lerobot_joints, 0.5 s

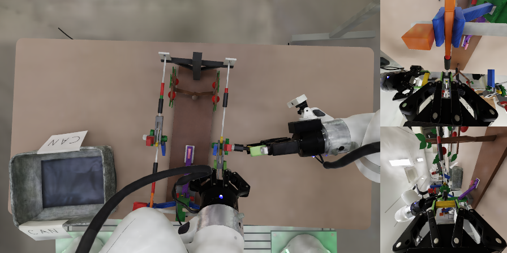R joints 6 0 -7 -140 81 86 -49, 408 -148 206, -15 99 -5, 4 -4 -100, 56. L joints -22 -8 -34 -124 25 137 115, 370 -67 211, 48 -9 -87, 12 99 -4, 18. Camera 455 -8 852, 2 2 -100, -1 -100 -2
{"right_j1.pos": 6.3, "right_j2.pos": 0.2, "right_j3.pos": -6.9, "right_j4.pos": -139.9, "right_j5.pos": 80.8, "right_j6.pos": 85.7, "right_j7.pos": -49.5, "right_grip.pos": 64, "left_j1.pos": -22.1, "left_j2.pos": -7.6, "left_j3.pos": -34.3, "left_j4.pos": -124.5, "left_j5.pos": 24.9, "left_j6.pos": 137.1, "left_j7.pos": 115.3, "left_grip.pos": 20}

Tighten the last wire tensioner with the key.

{"right_j1.pos": 6.5, "right_j2.pos": 0.6, "right_j3.pos": -6.7, "right_j4.pos": -139.5, "right_j5.pos": 81.1, "right_j6.pos": 86.0, "right_j7.pos": -49.7, "right_grip.pos": 19, "left_j1.pos": -22.1, "left_j2.pos": -7.6, "left_j3.pos": -34.3, "left_j4.pos": -124.5, "left_j5.pos": 24.9, "left_j6.pos": 137.1, "left_j7.pos": 115.3, "left_grip.pos": 0}
